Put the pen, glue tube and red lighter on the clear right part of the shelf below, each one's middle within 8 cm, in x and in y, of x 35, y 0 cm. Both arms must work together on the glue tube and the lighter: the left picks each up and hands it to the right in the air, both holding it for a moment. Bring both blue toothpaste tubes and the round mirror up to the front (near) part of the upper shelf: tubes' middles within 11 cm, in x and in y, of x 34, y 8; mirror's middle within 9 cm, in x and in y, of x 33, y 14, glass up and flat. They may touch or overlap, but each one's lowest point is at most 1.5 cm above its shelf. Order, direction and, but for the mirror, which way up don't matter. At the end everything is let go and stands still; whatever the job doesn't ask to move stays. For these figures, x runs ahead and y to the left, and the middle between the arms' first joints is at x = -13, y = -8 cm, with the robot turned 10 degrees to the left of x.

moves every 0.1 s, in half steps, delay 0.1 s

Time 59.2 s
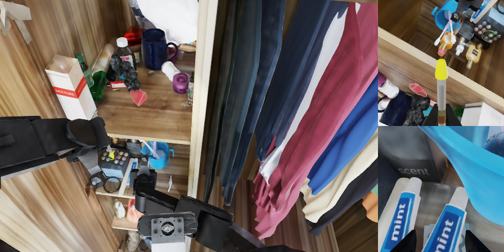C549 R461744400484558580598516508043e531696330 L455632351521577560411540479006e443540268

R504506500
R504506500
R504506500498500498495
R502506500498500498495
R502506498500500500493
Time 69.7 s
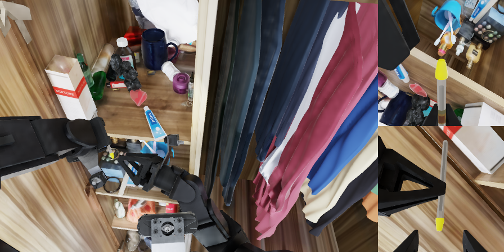C549 R464637343410485541518573566039e544708317 L455632351521577560411540479006e443540268

R472498504
R478492507
R482492501
R482490497e495486520
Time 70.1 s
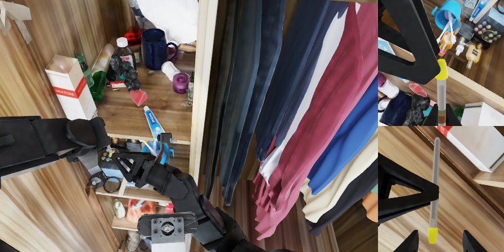C549 R460638345409487540519574565039e543707320 L455632351521577560411540479006e443540268

R484490501e499482524
R484492501
R486498507
R486498503
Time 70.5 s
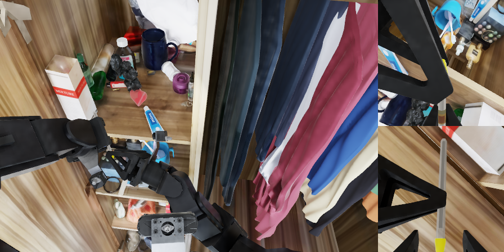C549 R457637345409486540518574565039e542704323 L455632351521577560411540479006e443540268

R490496501500500500461e503488514
R494494498500498502461e503490514
R496494494502498500476
R500500500500500500493
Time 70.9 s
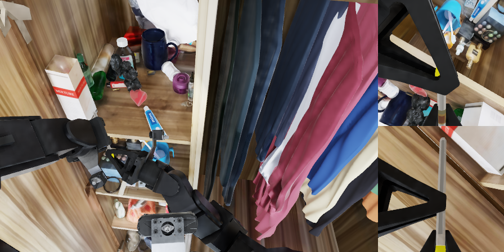C549 R456636345409486540517574565007e542703324 L455632351520577560411540479006e443540268

R500500498502500500493
R500500500500500500493
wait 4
L500500500500500500520
L500500500500500500520
L500500500500500500512
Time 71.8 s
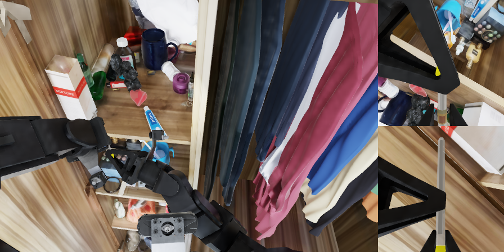C549 R456636345409486540517574565007e542703324 L455632351520577560411540479024e443540268

hold
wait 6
R510530501500500496493
R518558501500500494493
R518574503494500492493
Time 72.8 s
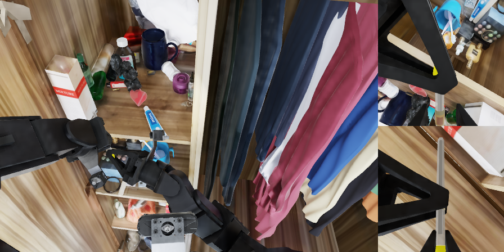C549 R458638345409485539518571568007e546704323 L455632351520577560411540479025e443540268

R512586497489498479493
R508582494492498471493e552492505
R508558494495498478493e542490508
R508550492498496474493
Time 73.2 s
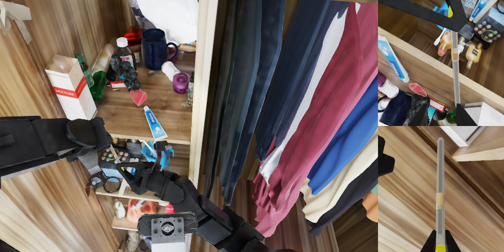C549 R460655346408503539529571564007e556705321 L455632351520577560411540479025e443540268

R507554490498496470493
R513562489500496464493
R515568489496496462493
R511560487498494464493
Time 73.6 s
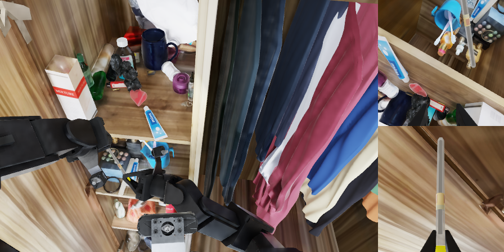C549 R462669345411528536546564562007e562700327 L455632351520577560411540479025e443540268

R509560486498494464493
R510568493498496464493
R510570497498498464493
R514580507496506464493
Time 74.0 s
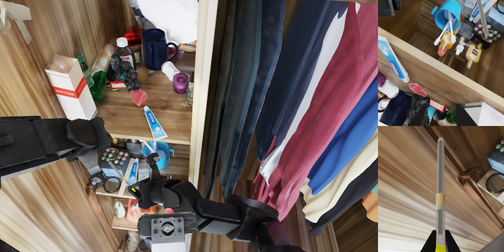C549 R464680343419548533557553562007e565693333 L455632351520577560411540479025e443540268

R513576515500512466493
R509558511499508476493
R509556517501512480493
R516564527503522480493
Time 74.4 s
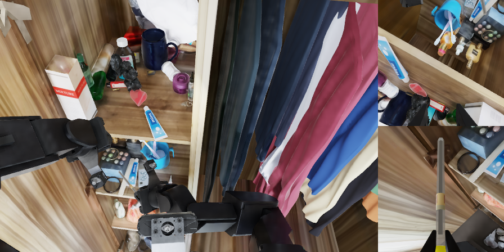C549 R468693346434564540573540556007e564688338 L455632351520577560411540479025e443540268

R511556521503518484493
R509552523505520486493
R510556529507526486493
R501550516503516488493
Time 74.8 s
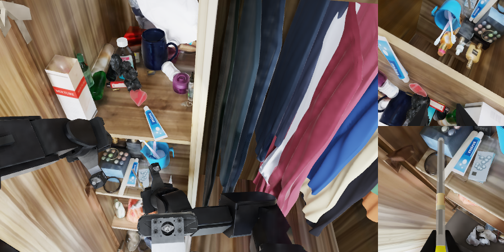C549 R474705354451568554586528542007e562689338 L455632351520577560411540479025e443540268

R495548514501516490493e469530480
R499554520505524490493e463538474
R496562504496520492493
R500560506499520490493
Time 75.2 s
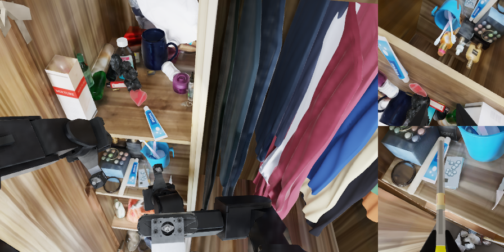C549 R476713360465569563593520530007e558692336 L455632351520577560411540479025e443540268

R501558518505524488493
R494556508501518490493e466542462
R496562506499518490493e465550454
R505572512497528490493
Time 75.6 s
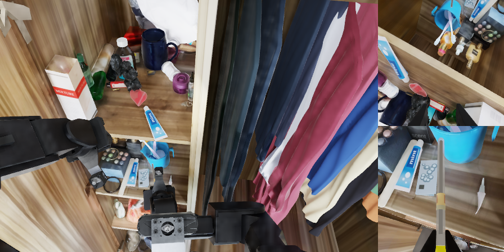C549 R479721365480567571598512516007e554696332 L455632351520577560411540479025e443540268

R501554512499522490493
R499550514500522492493e461542452
R501556516502526492493e458554433
R502570502492524494493
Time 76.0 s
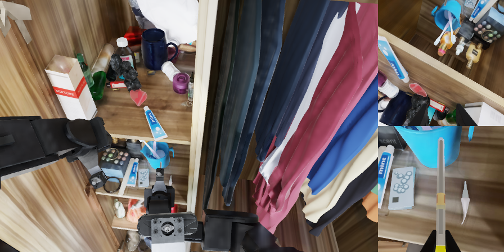C549 R482730371499565576600504498007e549702326 L455632351520577560411540479025e443540268

R498556502496514494493
R498540506498508498493
R494548494492506502493e476538438
R491542489494506502493e476538438
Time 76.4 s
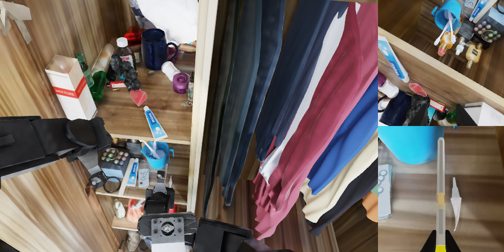C549 R484737376506563578600499493007e546707319 L455632351520577560411540479025e443540268

R491540485492508504493
R487528489494502504493
R491522489496502504493
R489526485494500504493
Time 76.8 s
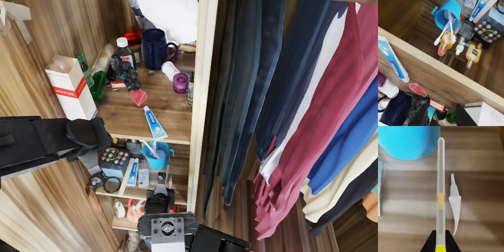C549 R485741377508563577599499490007e544711313 L455632351520577560411540479025e443540268

R485530483492500502493
R487526487494502504493e480516467
R483520485494500504493e480516467
R487518479494502504493
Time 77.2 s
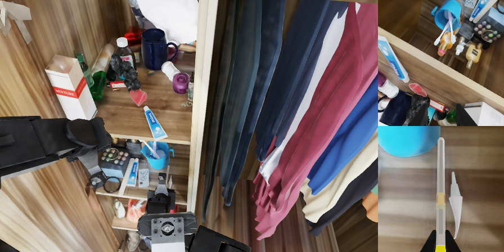C549 R486744377508564576600499490007e544712311 L455632351520577560411540479025e443540268

R485510483
R485508485496502504493
R483508483
R483508483496500504493
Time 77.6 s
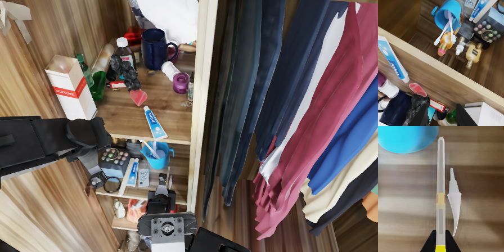C549 R485745377508564576599499490007e543713309 L455632351520577560411540479025e443540268

R487506487
R498504494
hold
hold
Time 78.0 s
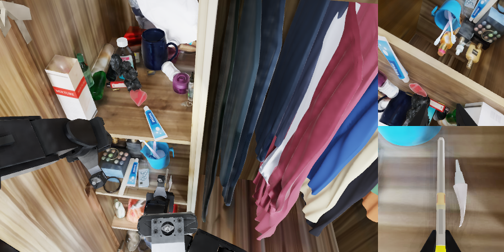C549 R484746375508565575599500490007e542713308 L455632351520577560411540479025e443540268

hold
hold
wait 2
R498500500500500500517
R500500500500500500517
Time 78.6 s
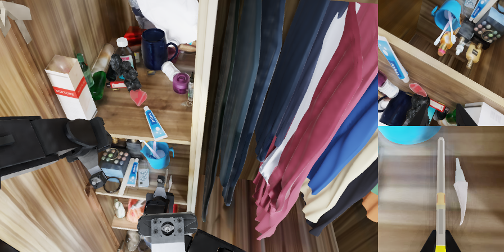C549 R484746375507565575599500490009e542713308 L455632351520577560411540479025e443540268

R500500500500500500514
hold
hold
hold
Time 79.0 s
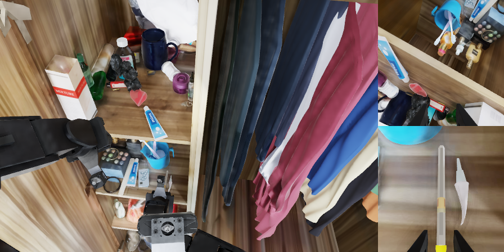C549 R484746375507565575599500490023e542713309 L455632351520577560411540479025e443540268

hold
R494468496
R488434491500496500500
R455424515508480504496
R441424551516472509500
R463458542506482506500
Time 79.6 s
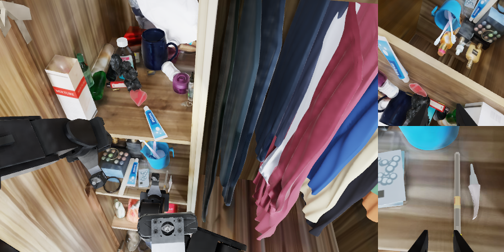C549 R477738374502566575600501497021e541711313 L455632351520577560411540479025e443540268

R462468540506482506495
R449470551508476506495
R457470550506482504500
R455474549506482504495
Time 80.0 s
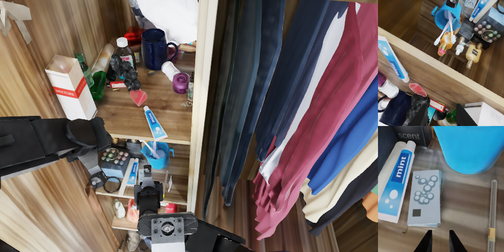C549 R469734380487564575599505513015e540708317 L455632351520577560411540479025e443540268

R445476551506476506495
R457480548504482504500
R461484552506484502500e487464547
R457492550504482502500e485462547
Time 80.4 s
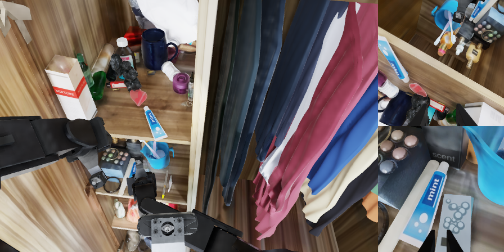C549 R457733388471562573595511529010e538704322 L455632351520577560411540479025e443540268

R467490546506486498500
R478506533502494500500
R488516525
R498518528
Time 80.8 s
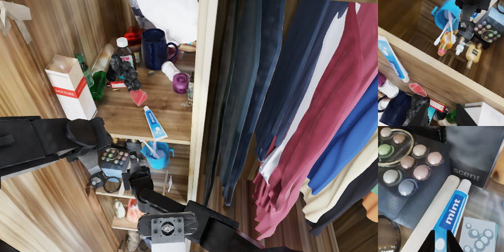C549 R452735393465561572593510537010e535701326 L455632351520577560411540479025e443540268

R501504522
R497498520e495478524
R493494520e494478526
R495496524506498494500
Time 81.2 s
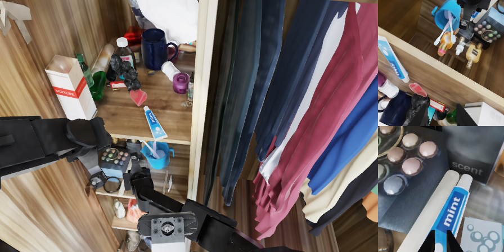C549 R451738395466561571593511536010e534700327 L455632351520577560411540479025e443540268

R497504518
R493504514
R491500516
R493494516
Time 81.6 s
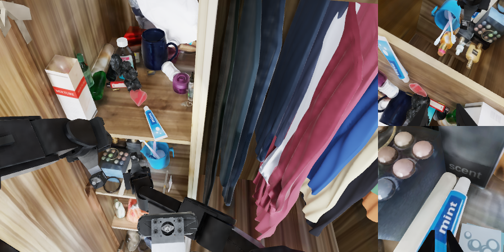C549 R451741397467561572593509536010e533699328 L455632351520577560411540479025e443540268

R495488514
R497484512
R497484512
R498488508e503488514
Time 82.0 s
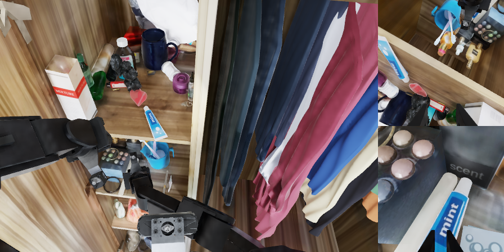C549 R451740398467561572593508535010e532698329 L455632351520577560411540479025e443540268

R498494504e503490510
hold
R504502502
R504504500
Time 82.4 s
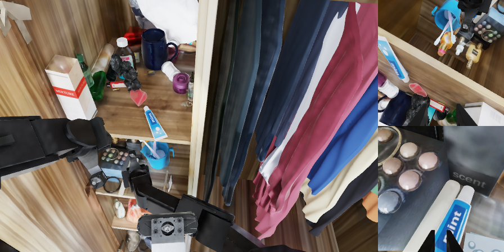C549 R450739398466560572593509536010e532697330 L455632351520577560411540479025e443540268

R504504500
R504504500
hold
hold
hold
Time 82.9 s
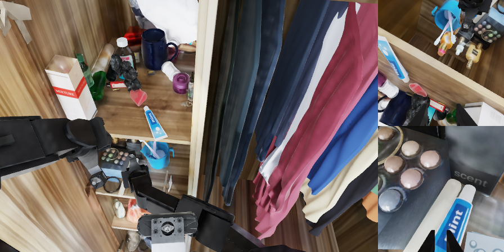C549 R450740398466560572593509537010e531697330 L455632351520577560411540479025e443540268

hold
L500498506502498500500e502500504
L499494524502492496500e503500514
L497490546505484490500e504502530
L496486574509476486500e503504550
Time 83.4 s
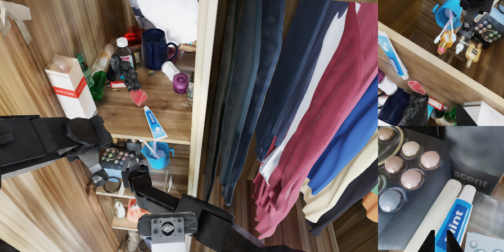C549 R450739398466560572593509537010e531697330 L454631355520575563414544474025e443541271

L495484592511470485500e506508562
L494482606511466483500e508512571
L493484614511462481500e509516579
L491488618511460479500e509520583
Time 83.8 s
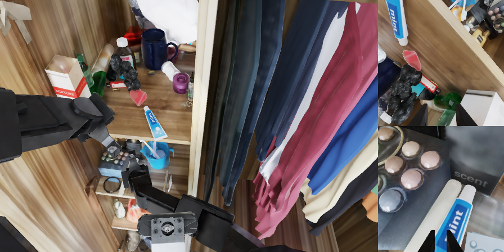C549 R450739398466560572593509537010e531697330 L452629374512568572432559456025e443543283

L489494616511458477500e511526585
L485500613509456479500e511530585
L488510603505456478500e509534583
L492516596503458476500e509536579
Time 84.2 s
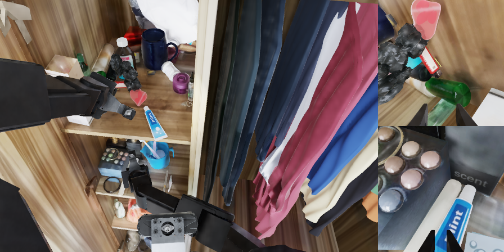C549 R450739398466560572593509537010e531697330 L448630395498564577463571440025e444548300

L495522584501462478500e510538573
L496524574499466482500e510538565
L500524560499470482500e509534557
L503520548499476486500e509530545
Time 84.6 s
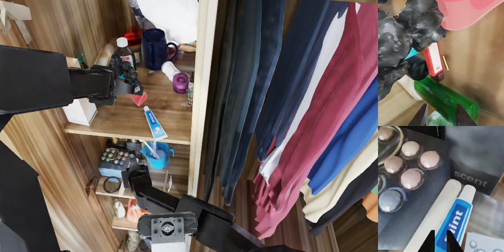C549 R450739398466560572593509537010e531697330 L445636408487567573494573432025e445555312

L506518534499484490500e508524533
L507508524500490494500e507514520
L507502512e505506510
L508498506
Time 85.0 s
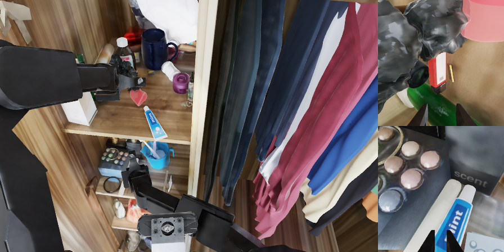C549 R450739398466560572593509537010e531697330 L445639412484568571503572431025e445558317

L510500503
L508502502
L508502502
L506502502
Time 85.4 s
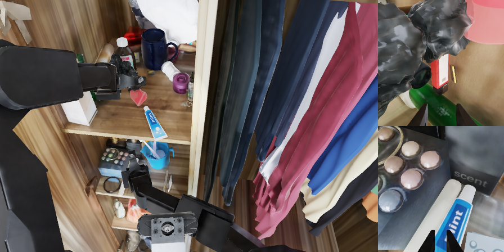C549 R450739398466560572593509537010e531697330 L446638413484568572503573431025e445558318

hold
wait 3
L497514518e499514518
L489540551500498498500e497542550
L484552561e496552560
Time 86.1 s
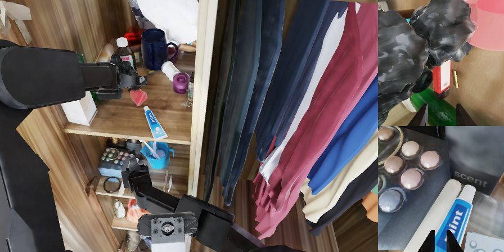C549 R450739398466560572593509537010e531697330 L445642417484568571504573432025e445561320

L488532537e498532536
L493500512
hold
L498496498
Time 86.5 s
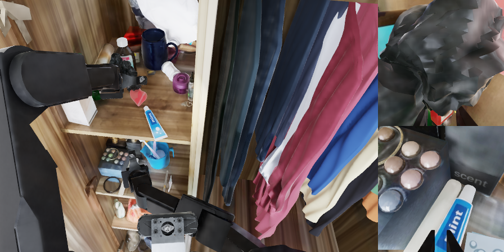C549 R450739398466560572593509537010e531697330 L444646422484568571505573431025e445566326

L498496498
L498498498
hold
L498498498500500500475
L498498498500500500475
L498502498500500500484
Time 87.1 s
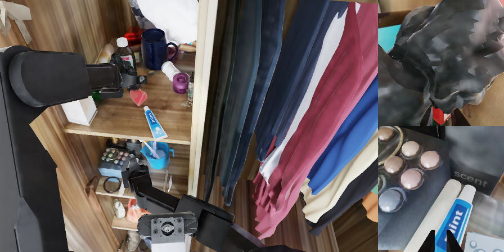C549 R450739398466560572593509537010e531697330 L444645422484568572505573432016e445566326

L498502498500500500485
L498504498500500500485
hold
L498504498
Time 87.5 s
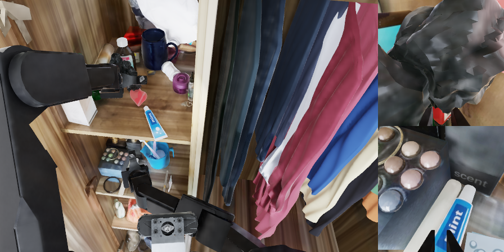C549 R450739398466560572593509537010e531697330 L445645422484568572505573432016e445566326

L498504498
hold
L498502498e498500500
L498498496500492504490e498500500
L500496492500484506490e500498498
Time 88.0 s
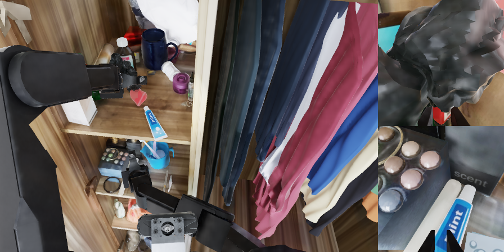C549 R450739398466560572593509537010e531697330 L443645421481567572505573432016e445566326

L509492486502478506490e498498498
L513490481502474508490e498498498
L518490473500472506490e498498498
L516490467498470508490e498498498
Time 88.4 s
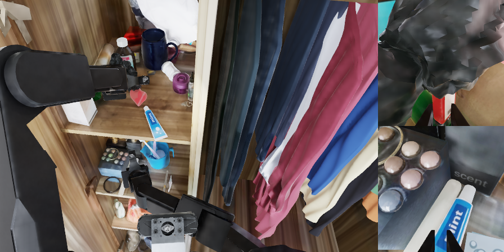C549 R450739398466560572593509537010e531697330 L443643417461565565513574434016e445565325

L516490461496470508490e496500500
L519492457494470508490e496500500
L519492457494472506490e498500500
L518492461494478504490e498500500
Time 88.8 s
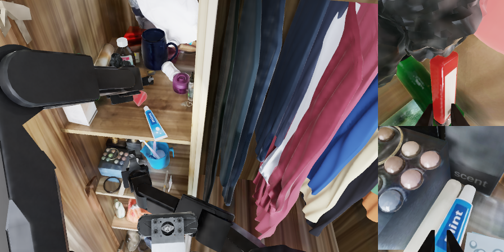C549 R450739398466560572593509537010e531697330 L444641407442563551522573435015e444564325

L516494469496484504490e498500500
L513496483498490500490e498502502
L510502495e500502502
L506502500
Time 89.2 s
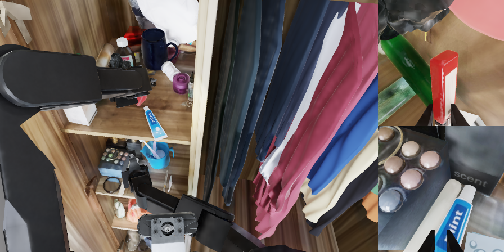C549 R450739398466560572593509537010e531697330 L445640402436563545525572435015e444564325

L506502502
L504502502
L504500502
L504500502
L504500502
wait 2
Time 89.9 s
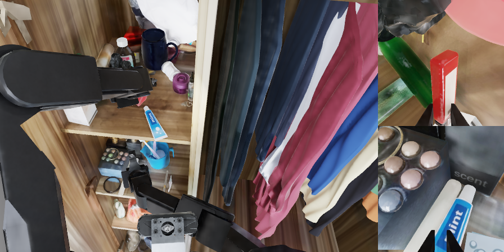C549 R450739398466560572593509537010e531697330 L445640402437564544526571435015e444564324

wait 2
L500494502502502502490e502498496
L500482506506512504490e501488488
L500464508511524511490e502476474
L496446500515534515490e501462456
L496434492515542519490e500452440
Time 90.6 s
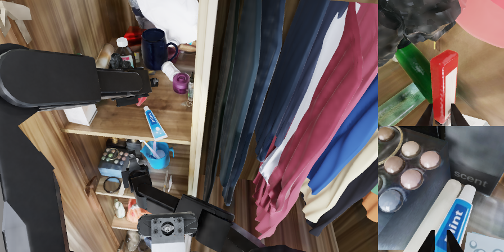C549 R450739398466560572593509537010e531697330 L447635405443557559512577438015e444561320

L499434480513548523490e498448432
L504440468509554525490e494448424
L505450450502558528490e493448413
L510460432498560530490e494450405
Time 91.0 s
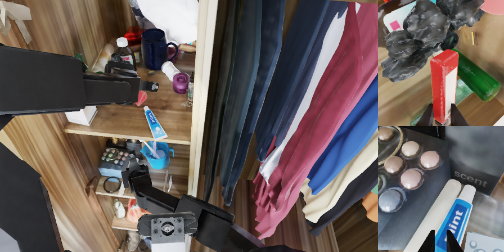C549 R450739398466560572593509537010e531697330 L451622402465542584472581448015e444552306

L509478412492558530490e494454399
L508496396484556529490e494460397
L503512384478552531490e494466397
L497522378476548529490e494474399
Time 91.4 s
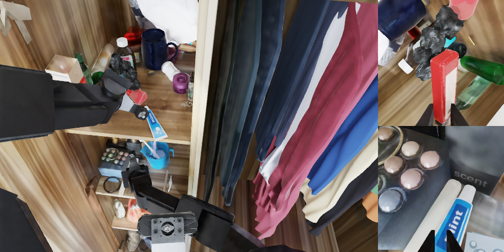C549 R450739398466560572593509537010e531697330 L456619384496545589435566464015e444544287

L491532375474540527490e494480405
L485540379475534525490e493486413
L487540387475530521490e494492426
L484536403479520517490e494496436
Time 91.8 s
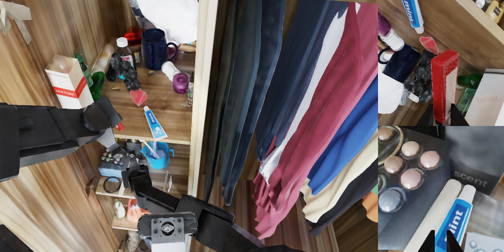C549 R450739398466560572593509537010e531697330 L456626361511561578415547476015e444541271

L486524427485514511490e495498452
L489518453490508505490e494500470
L489506479e495500484
L494502492
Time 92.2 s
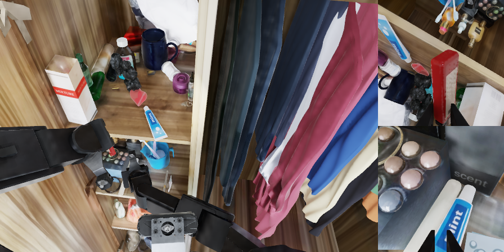C549 R450739398466560572593509537010e531697330 L455629352513567573411540479015e443540265

L494498496
L494498496
L494498496
L494498496
L496500496
